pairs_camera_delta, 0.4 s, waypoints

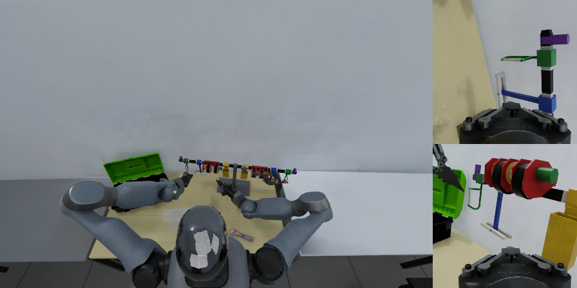R 4 249 1211, -62 -41 67, 73 -61 31, 0. L -155 201 1166, 29 -11 95, 17 -97 -16, 0. Camera 1242, -3 -68 -74

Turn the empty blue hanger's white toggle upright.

R: position x=-37 y=+16 z=+27 rotation rx=-5.7 ry=+2.5 rz=+9.4 | L: position x=-8 y=+10 z=+55 rotation rx=+10.5 ry=+2.3 rz=-1.8 grip=+1
